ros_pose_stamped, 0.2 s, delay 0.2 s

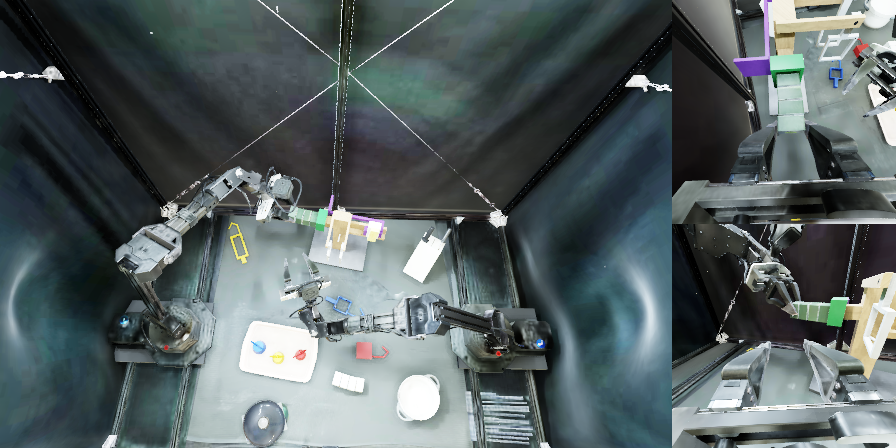R 194 117 160, 93 34 12, 35 -93 -6, 48. L 332 131 185, -15 -68 -72, -98 22 0, 36. Camera -205 21 1227, 44 -2 -90, 1 -100 3
right_pose: {position: {x: 0.1939, y: 0.1169, z: 0.1597}, orientation: {x: -0.657, y: -0.096, z: -0.732, w: 0.154}}
right_gripper: {position: 0.0480}
left_pose: {position: {x: 0.3318, y: 0.1309, z: 0.1848}, orientation: {x: 0.579, y: -0.725, z: 0.233, w: 0.292}}
left_gripper: {position: 0.0363}

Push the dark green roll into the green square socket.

right_pose: {position: {x: 0.1939, y: 0.1168, z: 0.1594}, orientation: {x: -0.657, y: -0.096, z: -0.732, w: 0.153}}
right_gripper: {position: 0.0478}
left_pose: {position: {x: 0.3288, y: 0.1213, z: 0.1838}, orientation: {x: 0.574, y: -0.728, z: 0.231, w: 0.294}}
left_gripper: {position: 0.0344}
